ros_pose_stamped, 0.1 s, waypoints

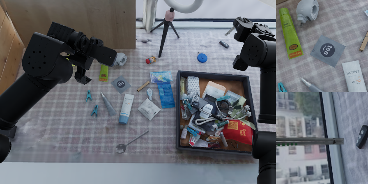R 783 -450 220, 86 -24 -46, 27 96 1, 12. L 574 152 199, 32 -6 -95, -87 38 -32, 108. Camera 155 3 863, 42 -2 -91, -1 -100 2
right_pose: {position: {x: 0.7832, y: -0.4504, z: 0.2201}, orientation: {x: 0.119, y: 0.845, z: -0.069, w: 0.517}}
right_gripper: {position: 0.0116}
left_pose: {position: {x: 0.5737, y: 0.1521, z: 0.1987}, orientation: {x: -0.546, y: 0.822, z: -0.116, w: 0.115}}
left_gripper: {position: 0.1078}

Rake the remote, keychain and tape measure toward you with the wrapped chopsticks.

right_pose: {position: {x: 0.7872, y: -0.4576, z: 0.2123}, orientation: {x: 0.121, y: 0.843, z: -0.059, w: 0.520}}
right_gripper: {position: 0.0000}
left_pose: {position: {x: 0.5737, y: 0.1522, z: 0.1987}, orientation: {x: -0.546, y: 0.822, z: -0.113, w: 0.115}}
